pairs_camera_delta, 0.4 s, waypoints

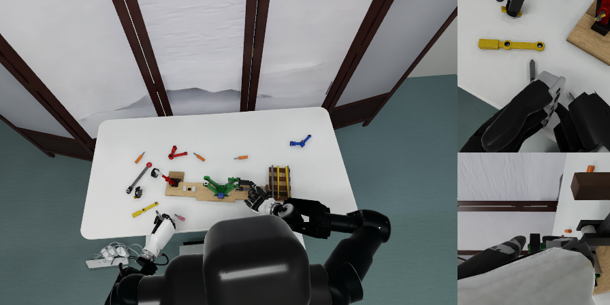R 86 123 1085, -45 -79 41, 0 46 89, 20, tips -18 142 185, -14 179 189, -25 143 149, -46 148 144, -68 151 138. L -271 279 1090, -30 -6 95, 85 -47 24, 19, tips 45 121 189, 45 181 194, 49 130 149, 69 135 140, 89 138 130. Camera 1143, 0 -47 -88

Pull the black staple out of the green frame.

R: position x=-11 y=-3 z=+1 grip=+7 thumb thumb_x=+0 thumb_y=+1 thumb_z=+0 index index_x=+0 index_y=-1 index_z=+0 middle middle_x=+0 middle_y=+0 middle_z=+0 | L: position x=+0 y=+0 z=+1 rotation rx=+0.0 ry=+0.0 rz=+0.3 grip=+6 thumb thumb_x=+0 thumb_y=+1 thumb_z=+0 index index_x=+0 index_y=-1 index_z=+0
